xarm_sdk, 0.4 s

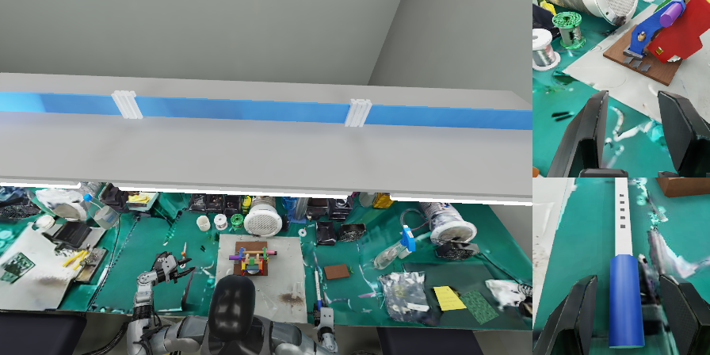R 144 -316 11, 87 1 -49, 2 -100 1, 42. L 233 252 155, 54 -76 -37, -81 -59 2, 35. Camera -48 -66 1090, 64 3 -76, 7 -100 2
right.set_servo_cartesian([144.4, -315.8, 11.1, 178.5, -60.8, 2.2])
right.set_gripper_position(439)
left.set_servo_cartesian([232.8, 252.4, 155.1, 177.5, -68.2, -51.8])
left.set_gripper_position(368)

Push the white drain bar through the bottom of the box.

right.set_servo_cartesian([125.9, -311.3, 1.6, 178.9, -58.8, 2.5])
right.set_gripper_position(441)
left.set_servo_cartesian([232.8, 252.3, 155.1, 177.5, -68.2, -51.8])
left.set_gripper_position(379)
